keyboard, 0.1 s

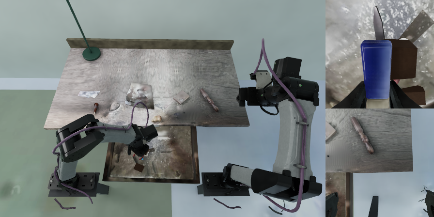R 358 579 357, 1 89 45, 100 -1 0, 90. L -112 926 240, -3 100 -1, 79 2 -61, 23. Camera 877, 2 88 47, 100 -2 0

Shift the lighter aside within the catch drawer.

L> a11 r4 w3 e3 x5
